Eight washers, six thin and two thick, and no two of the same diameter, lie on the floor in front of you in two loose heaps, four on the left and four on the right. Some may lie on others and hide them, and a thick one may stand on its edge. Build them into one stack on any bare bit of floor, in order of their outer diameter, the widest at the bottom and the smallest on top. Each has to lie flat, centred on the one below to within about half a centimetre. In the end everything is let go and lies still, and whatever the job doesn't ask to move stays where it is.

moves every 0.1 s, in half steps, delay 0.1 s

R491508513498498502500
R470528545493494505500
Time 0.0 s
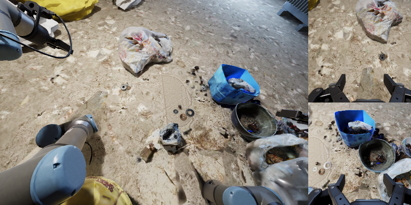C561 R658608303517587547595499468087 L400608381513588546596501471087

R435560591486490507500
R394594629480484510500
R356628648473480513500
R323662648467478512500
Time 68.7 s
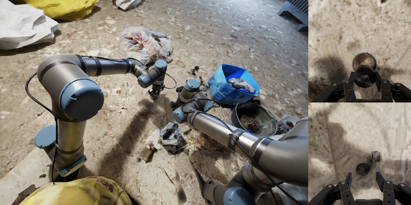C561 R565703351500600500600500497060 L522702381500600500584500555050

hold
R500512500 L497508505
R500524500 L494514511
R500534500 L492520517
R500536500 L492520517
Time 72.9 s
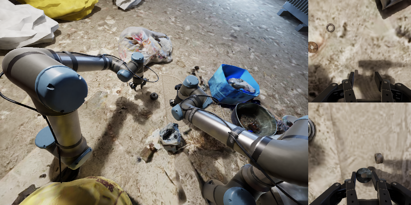C561 R562699353500600499600500497040 L478702395500600500591500542052

L326522491500518500500
L353520480500516500500
L388516477500512500500
L432510482500508500500
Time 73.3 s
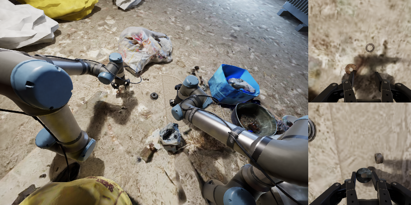C561 R562699353500600499600500497040 L450706392500600499595501533052

L471504492
L492500498
hold
hold
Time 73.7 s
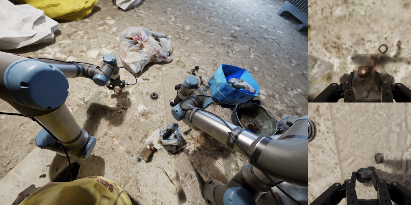C561 R562700353500600499600500497040 L446707391500600500595501531052

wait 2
R490498510
R458496534500498500490
R417492565500496500490
R382492586500492500490
R362494594500492500490
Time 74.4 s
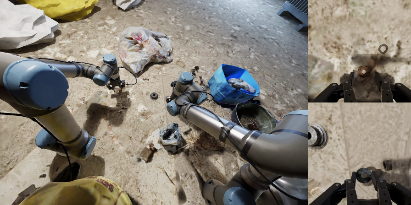C561 R552698361500600500600500499040 L446707391500600500595501531052

R355498591500490500490
R364502578500492500490
R390504557500492500490
R430504535
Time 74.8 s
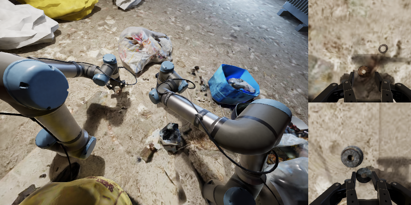C561 R524698378500600500600500505040 L446707391500600500595501531052

R469504514
R493502503
hold
hold
